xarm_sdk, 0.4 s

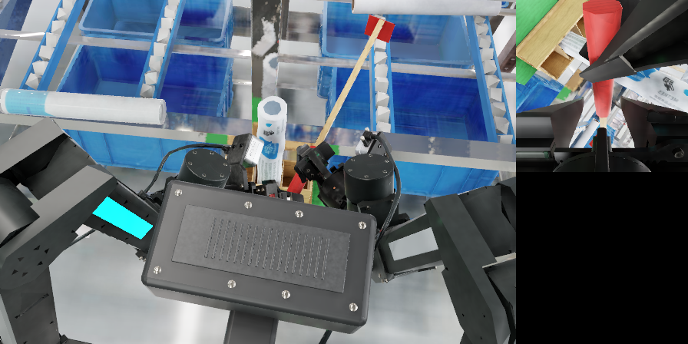R 374 -39 23, 68 49 -55, 20 60 78, 48. L 305 -17 24, 45 -74 -50, 16 61 -77, 21. Camera 6 -24 767, 41 8 -91, 19 -98 0
right.set_servo_cartesian([373.6, -39.0, 23.0, 125.2, 17.8, 138.1])
right.set_gripper_position(476)
left.set_servo_cartesian([305.4, -16.9, 23.5, -122.7, 23.2, -163.0])
left.set_gripper_position(203)

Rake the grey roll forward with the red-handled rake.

right.set_servo_cartesian([377.8, -36.1, 19.0, 125.5, 17.4, 138.6])
right.set_gripper_position(52)
left.set_servo_cartesian([305.4, -16.9, 23.6, -122.6, 23.2, -163.0])
left.set_gripper_position(0)
